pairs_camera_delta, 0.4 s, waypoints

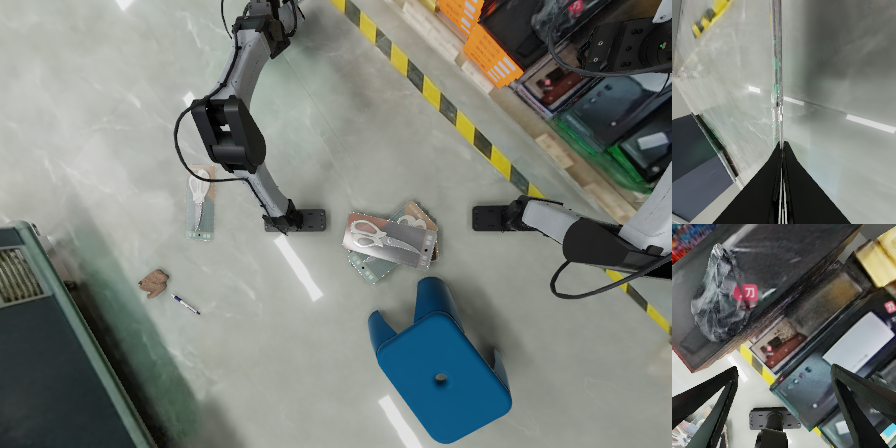R 454 -281 448, 18 -48 86, 98 0 -21, 98. L -192 -526 772, -27 -53 80, 54 61 58, 3. Camera 853, -21 4 -98

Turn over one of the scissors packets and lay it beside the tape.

L: position x=-8 y=-46 z=+44 rotation rx=+13.3 ry=-8.8 rz=-9.4 grip=-3
